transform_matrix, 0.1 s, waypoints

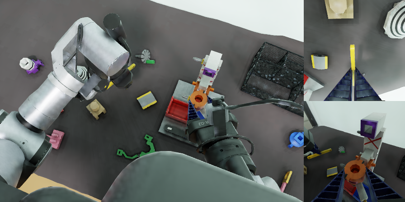R 392 -1 165, 75 55 -37, 59 -81 -2, 44. L 418 242 69, 15 4 -99, 43 90 10, 7. Camera 114 21 892, 30 12 -95, 36 -93 0
right matrix: 0.303 0.590 0.748 0.392 0.204 -0.807 0.554 -0.001 0.931 -0.015 -0.365 0.165; gripper: 0.044
left matrix: -0.888 0.433 0.154 0.418 0.443 0.896 0.036 0.242 -0.122 0.100 -0.987 0.069; gripper: 0.007

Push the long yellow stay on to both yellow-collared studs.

right matrix: 0.304 0.589 0.749 0.392 0.197 -0.808 0.555 -0.001 0.932 -0.022 -0.362 0.165; gripper: 0.034
left matrix: -0.529 0.832 0.165 0.426 0.847 0.528 0.051 0.212 -0.044 0.167 -0.985 0.094; gripper: 0.000
